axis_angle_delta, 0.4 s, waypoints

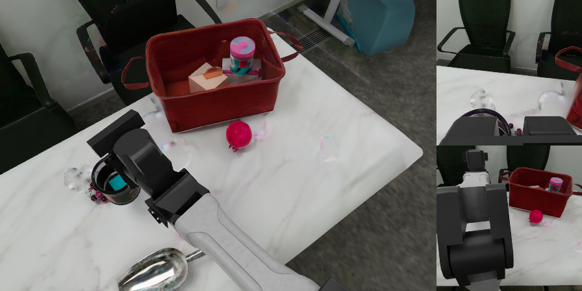R 481 -84 202, 88 -12 -46, -15 -99 -2, 4. Camera 170 19 771, 27 -39 -88, -82 -57 0

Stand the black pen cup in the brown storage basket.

position: 2.2 -15.1 10.0; rotation: 0.05 -0.42 -0.90 17.6; gripper: 0.0
